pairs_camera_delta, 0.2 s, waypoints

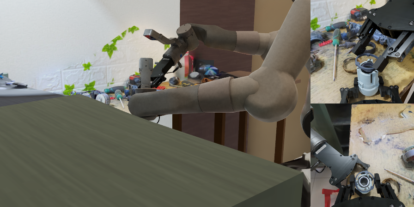R -32 -57 1319, -59 70 -40, -68 -16 72, 37. L -37 8 1320, -5 1 100, 100 -1 5, 35. Camera 326, 0 -97 -23

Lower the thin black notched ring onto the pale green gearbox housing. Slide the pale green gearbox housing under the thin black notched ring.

R: position x=+1 y=+7 z=-1 rotation rx=-0.5 ry=+0.6 rz=+0.2 grip=-6 | L: position x=+0 y=+0 z=+0 rotation rx=+0.1 ry=+0.0 rz=-0.1 grip=-14
